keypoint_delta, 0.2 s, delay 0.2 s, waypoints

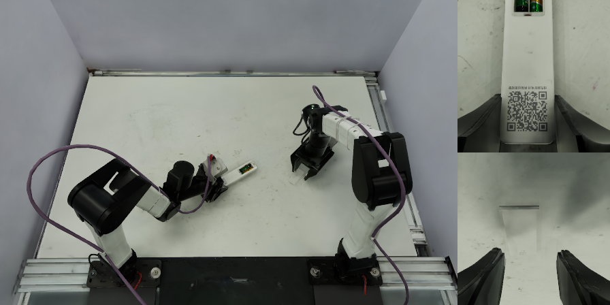R 232 912 465, 0 100 -4, 73 -3 -68, 36. L -27 927 433, 77 41 49, 54 -1 -84, 36. Camera 945, 0 86 51, 100 1 0

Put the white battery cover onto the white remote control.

R493516497499499507497501505 L502499501478503530517502469
